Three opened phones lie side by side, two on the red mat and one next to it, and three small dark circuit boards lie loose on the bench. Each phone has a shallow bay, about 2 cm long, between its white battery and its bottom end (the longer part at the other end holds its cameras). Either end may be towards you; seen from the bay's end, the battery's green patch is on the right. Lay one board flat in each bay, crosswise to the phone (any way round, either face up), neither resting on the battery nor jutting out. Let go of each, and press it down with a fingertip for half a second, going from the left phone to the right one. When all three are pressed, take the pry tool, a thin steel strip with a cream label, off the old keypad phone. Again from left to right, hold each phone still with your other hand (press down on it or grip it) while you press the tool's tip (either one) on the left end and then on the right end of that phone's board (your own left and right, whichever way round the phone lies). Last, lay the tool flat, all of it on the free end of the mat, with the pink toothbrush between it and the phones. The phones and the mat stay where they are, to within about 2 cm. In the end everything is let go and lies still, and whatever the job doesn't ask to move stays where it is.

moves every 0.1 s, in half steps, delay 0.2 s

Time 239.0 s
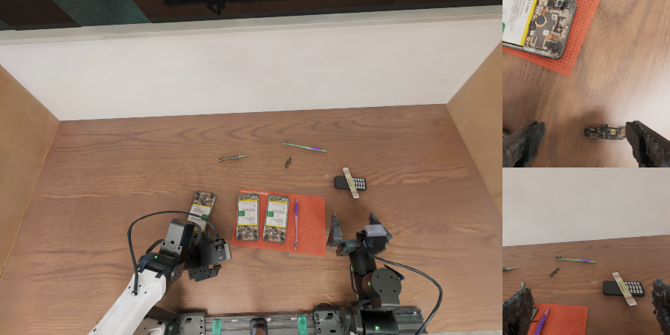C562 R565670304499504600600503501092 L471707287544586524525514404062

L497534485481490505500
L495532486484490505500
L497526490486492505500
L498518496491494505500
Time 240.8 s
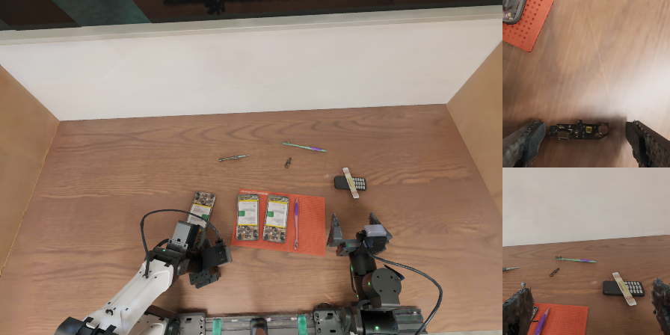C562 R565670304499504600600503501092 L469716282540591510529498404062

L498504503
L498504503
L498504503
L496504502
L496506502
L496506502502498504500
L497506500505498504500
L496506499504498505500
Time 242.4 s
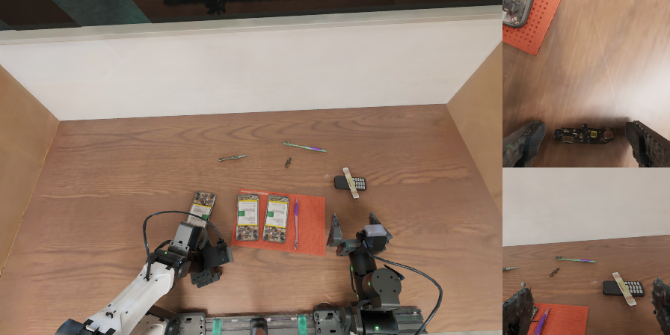C562 R565670304499504600600503501092 L469716282538591513529502404062

L498504496
L498504496
L498504496
L498504496
L498504496497500500480
L498504496497500500480
L499504494497500500491
L502502494
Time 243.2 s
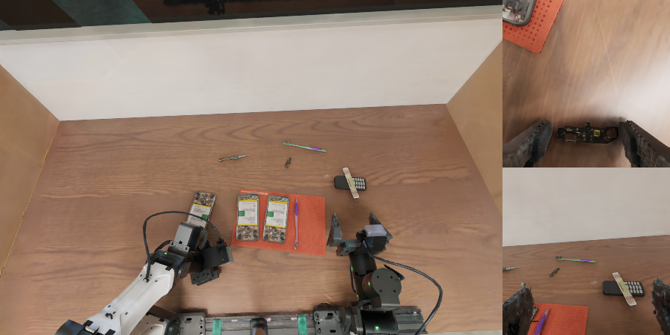C562 R565670304499504600600503501092 L469716283537592515530503405047

L502502494
L501502496
L501502496498500499506
L501502496
L501502496
L501502493
L501502493
L501502496
L501502496
L501502496
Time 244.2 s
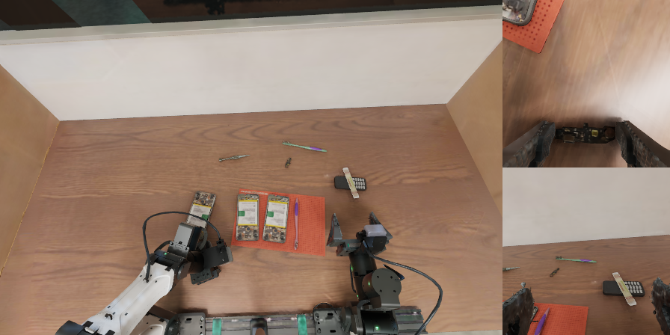C562 R565670304499504600600503501092 L469716283537591515530504405047

L502492501502502497500
L505482506509502495500
L511460521519498492500
L518440539530496488500
L533432566527476485500
L545434583519460485500
L554438597509440485500
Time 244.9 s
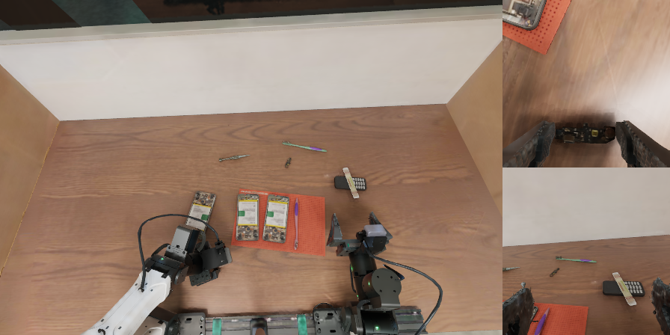C562 R565670304499504600600503501092 L470713284539589523533510406047

L557432615505426484500
L558434621502416484500
L557436623503412482500
L557442623505410481500
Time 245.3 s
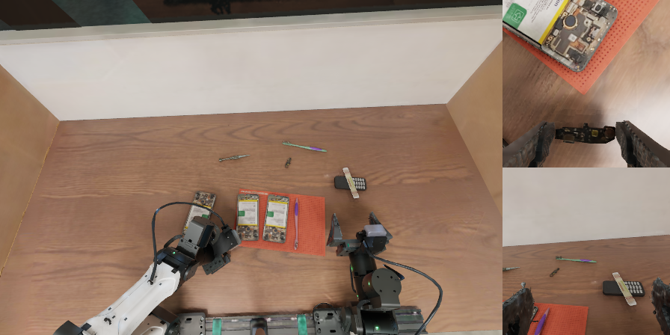C562 R565670304499504600600503501092 L478709296532589532559507420047

L557448623505410481500
L557454623505410481500
L558458621506410479500
L554464613506416482500
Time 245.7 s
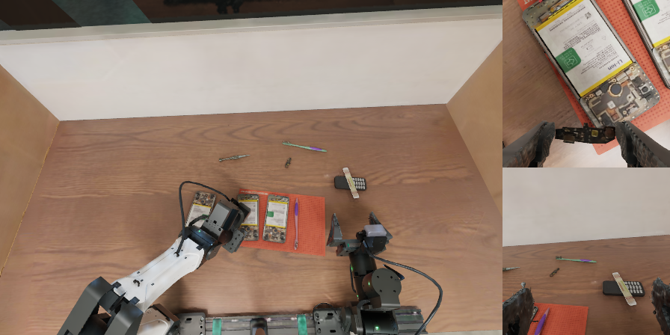C562 R565670304499504600600503501092 L486707310519590540587503451047

L552470606507420485500
L542482586507442488500
L534492570507460491500
L523490548506478495500
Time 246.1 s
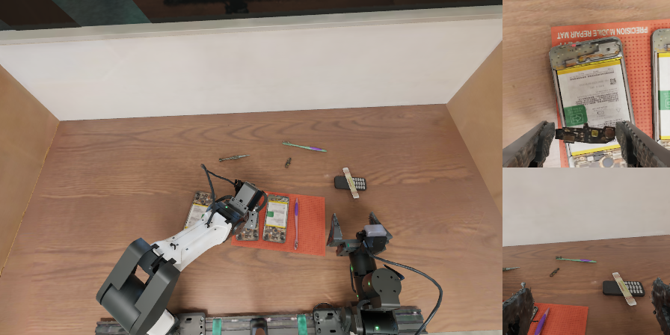C562 R565670304499504600600503501092 L493709323505591541599500488047

L521484539508488496500
L521474534511494496500
L521468534512498494500
L523466533512500494500
